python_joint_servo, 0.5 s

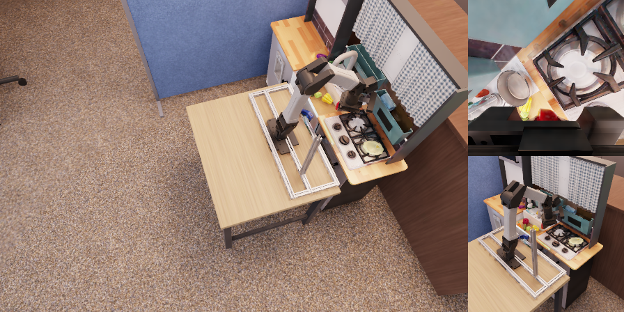R joints 0 99 65 -41 -8 38, 327 52 188, 26 14 -96, -56 -78 -27, 37. Camera -442 -696 1454, 13 44 -89, 96 -29 0
arm.servo_j([0.006, 1.729, 1.135, -0.711, -0.137, 0.664])
arm.gripper.move(0.037)

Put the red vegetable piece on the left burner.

arm.servo_j([-0.171, 1.733, 1.294, -0.810, -0.047, 0.907])
arm.gripper.move(0.027)
